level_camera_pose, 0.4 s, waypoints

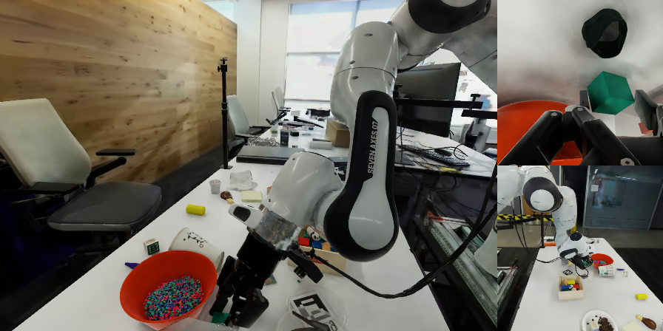R -45 405 313, -50 80 -34, 39 -14 -91, 50. Camera 430, 0 33 94, 100 -1 0
R489601328450580466539486409050

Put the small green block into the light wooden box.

R489601329450580466539485409011
